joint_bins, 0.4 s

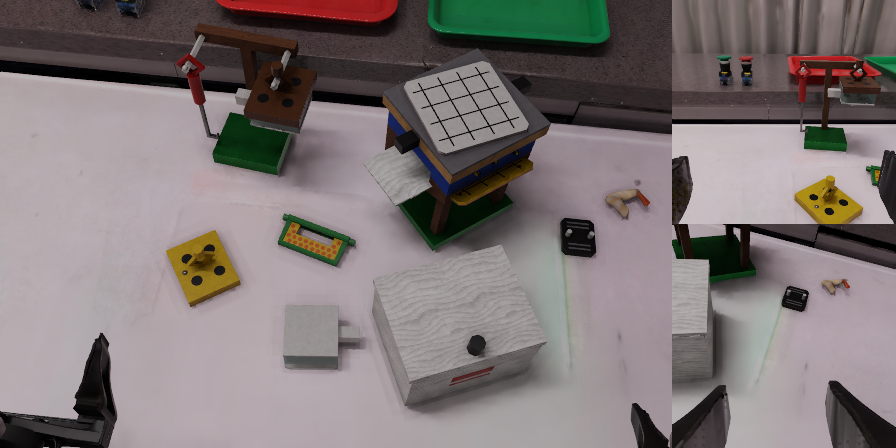R joints 12 22 -11 -6 24 -1, 191 -258 170, 85 15 -50, 24 -96 12, 51. L joints 0 -1 2 4 5 -5, 179 292 201, 100 2 -5, 2 -100 -1, 100. Camera 2 15 752, 51 6 -86, 11 -99 0

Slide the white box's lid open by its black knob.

119 177 95 194 153 31 129 128 128 128 128 128 128 255
